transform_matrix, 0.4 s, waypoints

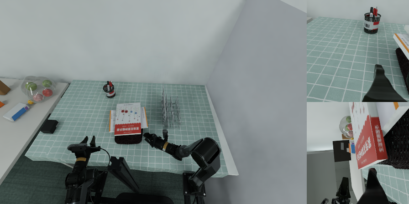R 220 -5 121, 48 85 -19, -11 -15 -98, 43. L 178 317 170, 96 11 -24, 11 -99 -1, 33. Camera -113 -39 904, 62 0 -79, 3 -100 3
right matrix: 0.868 -0.110 0.485 0.220 -0.497 -0.151 0.855 -0.005 -0.021 -0.982 -0.186 0.121; gripper: 0.043
left matrix: 0.240 0.108 0.965 0.178 0.017 -0.994 0.107 0.317 0.971 -0.009 -0.240 0.170; gripper: 0.033

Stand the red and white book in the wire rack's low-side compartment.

right matrix: 0.869 -0.043 0.493 0.261 -0.495 -0.073 0.866 0.062 -0.002 -0.996 -0.085 0.127
left matrix: 0.241 0.109 0.965 0.178 0.016 -0.994 0.108 0.317 0.970 -0.010 -0.241 0.170; gripper: 0.034
